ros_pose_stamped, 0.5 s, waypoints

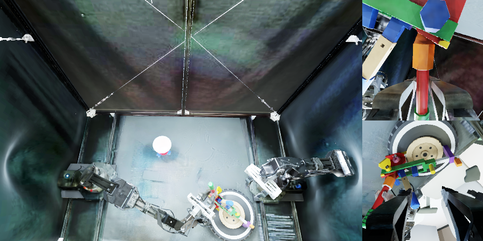R -81 -295 272, -28 15 -95, -76 -63 13, 42. L -68 -145 183, 71 -69 -11, 61 69 -40, 12. Camera -213 27 1238, 44 -1 -90, 1 -100 2
right_pose: {position: {x: -0.0805, y: -0.2950, z: 0.2715}, orientation: {x: -0.889, y: 0.427, z: 0.163, w: 0.008}}
right_gripper: {position: 0.0422}
left_pose: {position: {x: -0.0681, y: -0.1447, z: 0.1825}, orientation: {x: 0.134, y: 0.734, z: -0.370, w: 0.553}}
left_gripper: {position: 0.0125}

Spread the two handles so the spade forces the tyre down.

right_pose: {position: {x: -0.0816, y: -0.2950, z: 0.2694}, orientation: {x: -0.889, y: 0.429, z: 0.159, w: 0.004}}
right_gripper: {position: 0.0424}
left_pose: {position: {x: -0.0680, y: -0.1448, z: 0.1825}, orientation: {x: 0.133, y: 0.735, z: -0.370, w: 0.553}}
left_gripper: {position: 0.0000}
